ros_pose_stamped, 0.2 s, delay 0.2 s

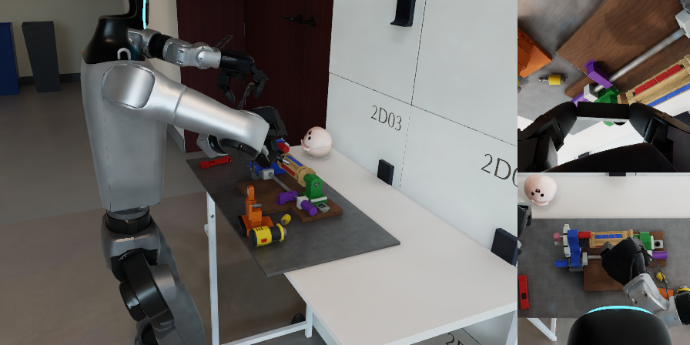R 294 -19 123, 39 -19 -90, 62 78 10, 46, tips -17 57 129, -18 113 126, -50 44 59. L 321 213 199, 16 -4 -99, 95 -25 17, 50, tips 13 53 125, 14 112 132, 46 41 54. Camera -90 -920 514, 34 85 -40, 93 -37 1
right_pose: {position: {x: 0.2938, y: -0.0187, z: 0.1231}, orientation: {x: 0.331, y: 0.916, z: -0.023, w: 0.223}}
right_gripper: {position: 0.0458}
right_thumb: {thumb_x: -0.0168, thumb_y: 0.0572, thumb_z: 0.1286}
right_index: {index_x: -0.0183, index_y: 0.1128, index_z: 0.1262}
right_middle: {middle_x: -0.0502, middle_y: 0.0439, middle_z: 0.0586}
left_pose: {position: {x: 0.3209, y: 0.2134, z: 0.1992}, orientation: {x: 0.789, y: 0.609, z: 0.050, w: 0.066}}
left_gripper: {position: 0.0502}
left_thumb: {thumb_x: 0.0126, thumb_y: 0.0530, thumb_z: 0.1250}
left_index: {index_x: 0.0139, index_y: 0.1121, index_z: 0.1318}
left_middle: {middle_x: 0.0460, middle_y: 0.0405, middle_z: 0.0542}

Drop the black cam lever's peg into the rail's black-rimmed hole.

right_pose: {position: {x: 0.3112, y: -0.0358, z: 0.1401}, orientation: {x: 0.393, y: 0.912, z: 0.045, w: 0.104}}
right_gripper: {position: 0.0000}
right_index: {index_x: -0.0184, index_y: 0.1129, index_z: 0.1262}
right_middle: {middle_x: -0.0502, middle_y: 0.0439, middle_z: 0.0584}
left_pose: {position: {x: 0.3208, y: 0.2134, z: 0.1991}, orientation: {x: 0.789, y: 0.609, z: 0.050, w: 0.066}}
left_gripper: {position: 0.0558}
left_thumb: {thumb_x: 0.0124, thumb_y: 0.0537, thumb_z: 0.1250}
left_index: {index_x: 0.0137, index_y: 0.1115, index_z: 0.1317}
left_middle: {middle_x: 0.0460, middle_y: 0.0405, middle_z: 0.0541}
